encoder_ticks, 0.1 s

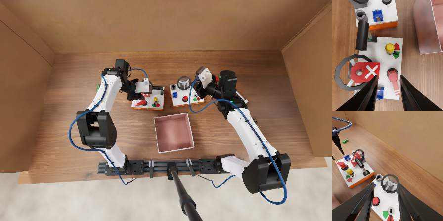R joints 9 79 56 -9 -28 -23, 392 -111 244, 67 57 -47, 69 -72 10, 40. L joints -4 110 88 -64 28 85, 369 148 139, 3 -48 -87, -100 -2 -3, 37. Camera 31 33 899, 31 -1 -95, -2 -100 0
2146,2952,2684,1948,1728,1782,40,2004,3298,3049,1319,2367,3018,37

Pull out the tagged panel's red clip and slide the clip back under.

2146,2952,2684,1948,1728,1782,40,2098,3262,2933,1374,2499,3076,38
